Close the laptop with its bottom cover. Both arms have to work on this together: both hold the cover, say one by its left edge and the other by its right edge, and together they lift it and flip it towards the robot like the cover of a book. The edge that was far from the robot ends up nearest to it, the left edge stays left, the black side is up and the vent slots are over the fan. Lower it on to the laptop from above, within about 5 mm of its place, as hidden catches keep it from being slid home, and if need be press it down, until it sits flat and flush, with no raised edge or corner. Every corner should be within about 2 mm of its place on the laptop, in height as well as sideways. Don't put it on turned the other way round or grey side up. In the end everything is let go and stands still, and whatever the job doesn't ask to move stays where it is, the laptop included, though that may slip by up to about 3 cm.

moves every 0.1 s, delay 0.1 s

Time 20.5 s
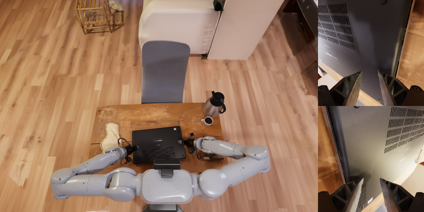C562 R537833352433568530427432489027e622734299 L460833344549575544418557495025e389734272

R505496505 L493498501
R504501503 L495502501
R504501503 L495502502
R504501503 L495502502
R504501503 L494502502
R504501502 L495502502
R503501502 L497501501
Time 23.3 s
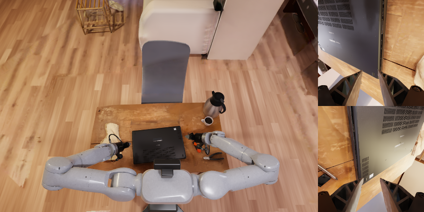C562 R549822357434568531426433489027e627730286 L447822346548576544417555495025e392709279

hold
hold
hold
hold
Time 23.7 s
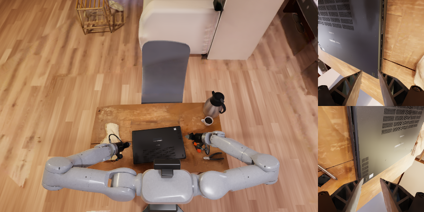C562 R549822357434568531426433489027e627730286 L447822346548576544417555495025e392709279

done
